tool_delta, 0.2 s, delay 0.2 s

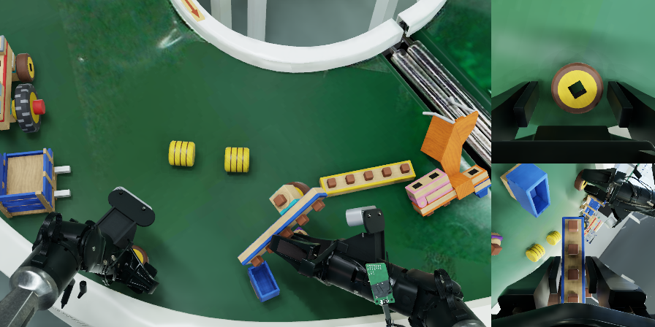R 51 897 307, -83 30 48, -49 -80 -36, 31. L -186 1001 309, 15 97 21, 80 1 -60, 69. Camera 1019, 0 90 43, 100 0 0

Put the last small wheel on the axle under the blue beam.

R500500500500500500469 L501503500499500500441
